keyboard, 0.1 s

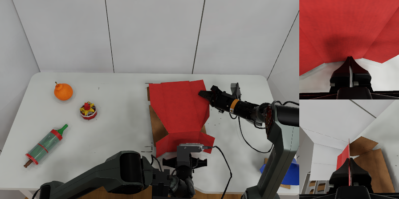R 212 816 667, -72 27 64, 38 92 4, 3. L 141 951 483, 16 48 86, 98 -15 -10, 0. Camera 980, 0 79 62, 100 0 0

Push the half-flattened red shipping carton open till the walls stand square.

R> x3 L> r1
